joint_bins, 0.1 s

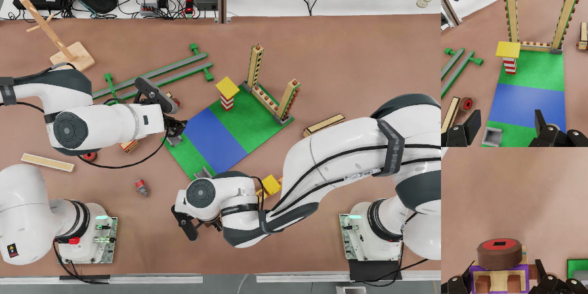R joints 61 25 27 -118 -16 140 -27, 17 61 75, -1 1 -100, 80 60 0, 75. L joints -71 -39 18 -161 49 154 -47, 284 155 324, 47 -41 -78, -68 -73 -3, 70. Camera -87 15 1036, 35 1 -94, -1 -100 -1

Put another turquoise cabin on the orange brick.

125 120 130 121 131 131 126 103 128 128 128 128 128 128 128 205
